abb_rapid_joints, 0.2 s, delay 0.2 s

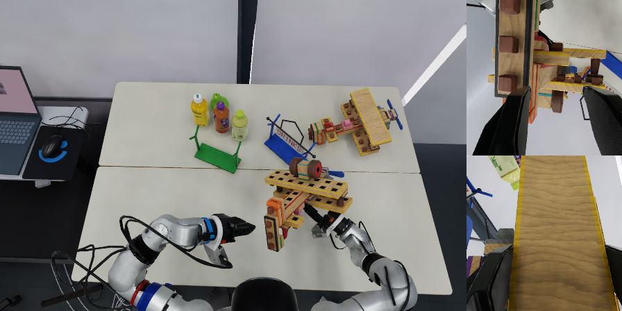R joints -61 -76 97 3 -61 36 -46, 334 -159 172, 69 72 1, -65 62 44, 63. L joints -78 80 -33 -19 4 -53 -45, 225 29 292, 25 -79 -56, 46 60 -65, 37. Camera 41 49 1048, 44 2 -90, 2 -100 -2
T_ROB_R: MoveAbsJ [-60.6,-76.3,96.7,2.9,-61.1,35.7,-45.6], vmax, fine, tool0;
T_ROB_R: g_MoveTo 63.2;
T_ROB_L: MoveAbsJ [-78.0,79.7,-33.3,-18.6,3.6,-53.0,-45.2], vmax, fine, tool0;
T_ROB_L: g_MoveTo 36.8;

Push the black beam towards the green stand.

T_ROB_R: MoveAbsJ [-61.8,-77.2,96.6,-9.1,-54.7,24.4,-45.3], vmax, fine, tool0;
T_ROB_R: g_MoveTo 48.2;
T_ROB_L: MoveAbsJ [-76.0,84.2,-32.5,-15.7,-4.1,-51.8,-43.2], vmax, fine, tool0;
T_ROB_L: g_MoveTo 36.0;
